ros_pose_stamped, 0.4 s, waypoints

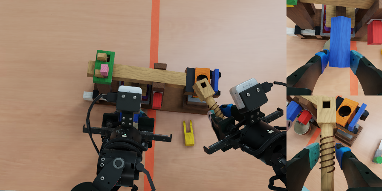R 236 -131 173, 56 49 -67, 49 -85 -22, 20. L 245 34 105, 65 -5 -76, -8 -100 0, 27. Camera 44 4 914, 29 1 -96, 3 -100 0
right_pose: {position: {x: 0.2363, y: -0.1314, z: 0.1730}, orientation: {x: -0.893, y: -0.195, z: -0.354, w: 0.198}}
right_gripper: {position: 0.0198}
left_pose: {position: {x: 0.2445, y: 0.0341, z: 0.1050}, orientation: {x: 0.937, y: -0.039, z: 0.346, w: 0.013}}
left_gripper: {position: 0.0274}

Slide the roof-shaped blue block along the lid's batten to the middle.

right_pose: {position: {x: 0.2363, y: -0.1316, z: 0.1730}, orientation: {x: -0.894, y: -0.195, z: -0.353, w: 0.197}}
right_gripper: {position: 0.0000}
left_pose: {position: {x: 0.2513, y: 0.0336, z: 0.1050}, orientation: {x: 0.939, y: -0.036, z: 0.342, w: 0.018}}
left_gripper: {position: 0.0000}
